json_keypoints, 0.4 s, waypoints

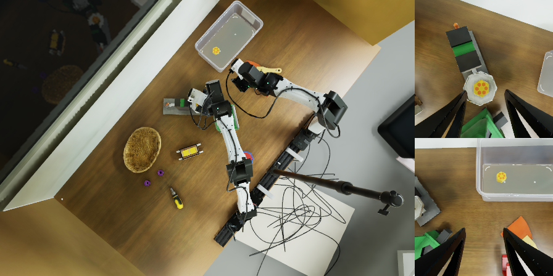R 436 -206 145, 57 -2 -82, -3 -100 0, 57. L 492 -10 135, 50 9 -86, 30 -95 7, 57. Camera 314 157 1424, 4 -5 -100, -77 -64 0
{"right": {"points": [367.8, -204.1, 243.8, 437.1, -167.6, 145.1, 434.7, -244.6, 145.0]}, "left": {"points": [431.9, -21.4, 237.9, 503.9, -46.8, 137.6, 480.7, 26.5, 132.0]}}

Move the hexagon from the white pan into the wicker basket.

{"right": {"points": [367.8, -203.8, 244.0, 437.2, -167.1, 145.2, 434.8, -244.7, 145.2]}, "left": {"points": [435.2, -20.0, 226.3, 506.2, -42.3, 124.4, 481.3, 31.3, 120.7]}}
